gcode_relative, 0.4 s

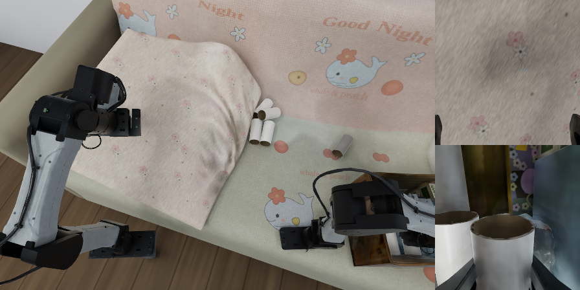R -8 -568 115, 17 -22 -96, -10 -97 21, 36. L 268 259 315, 49 1 -87, 0 -100 -1, 98. Camera -102 14 892, 46 -3 -89, -4 -100 1

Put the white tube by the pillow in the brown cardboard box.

T1 G91 G1 X-0.6 Y-0.7 Z-2.7 A0.2 B-0.2 C-0.1 S33.9
